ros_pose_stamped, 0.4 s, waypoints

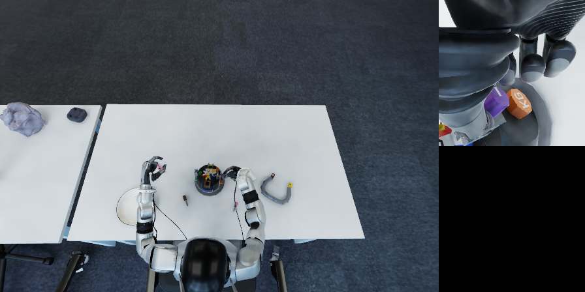R 377 -35 113, -2 97 -24, 74 -15 -66, 21, tips -40 76 128, -38 110 128, -32 75 77, -47 78 73, -57 81 60. L 351 220 277, 59 -81 3, 69 51 52, 23, tips 14 78 131, 11 115 130, 14 81 76, 29 84 75, 42 84 66. Camera -6 -28 1121, 48 2 -88, 8 -100 2
right_pose: {position: {x: 0.3772, y: -0.0354, z: 0.1134}, orientation: {x: -0.718, y: -0.322, z: -0.243, w: 0.567}}
right_gripper: {position: 0.0212}
right_thumb: {thumb_x: -0.0403, thumb_y: 0.0758, thumb_z: 0.1284}
right_index: {index_x: -0.0384, index_y: 0.1103, index_z: 0.1279}
right_middle: {middle_x: -0.0325, middle_y: 0.0754, middle_z: 0.0773}
right_ring: {ring_x: -0.0471, ring_y: 0.0778, ring_z: 0.0729}
right_little: {little_x: -0.0570, little_y: 0.0807, little_z: 0.0599}
left_pose: {position: {x: 0.3507, y: 0.2201, z: 0.2775}, orientation: {x: 0.473, y: 0.513, z: -0.142, w: 0.702}}
left_gripper: {position: 0.0234}
left_thumb: {thumb_x: 0.0137, thumb_y: 0.0784, thumb_z: 0.1308}
left_index: {index_x: 0.0114, index_y: 0.1150, index_z: 0.1297}
left_middle: {middle_x: 0.0139, middle_y: 0.0813, middle_z: 0.0764}
left_ring: {ring_x: 0.0291, ring_y: 0.0838, ring_z: 0.0747}
left_little: {little_x: 0.0424, little_y: 0.0844, little_z: 0.0662}

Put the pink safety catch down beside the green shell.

right_pose: {position: {x: 0.3895, y: -0.0398, z: 0.1280}, orientation: {x: -0.719, y: -0.321, z: -0.240, w: 0.568}}
right_gripper: {position: 0.0276}
right_thumb: {thumb_x: -0.0405, thumb_y: 0.0766, thumb_z: 0.1279}
right_index: {index_x: -0.0383, index_y: 0.1118, index_z: 0.1284}
right_middle: {middle_x: -0.0325, middle_y: 0.0754, middle_z: 0.0774}
left_pose: {position: {x: 0.3509, y: 0.2203, z: 0.2775}, orientation: {x: 0.473, y: 0.513, z: -0.142, w: 0.703}}
left_gripper: {position: 0.0273}
left_thumb: {thumb_x: 0.0139, thumb_y: 0.0790, thumb_z: 0.1305}
left_index: {index_x: 0.0115, index_y: 0.1142, index_z: 0.1295}
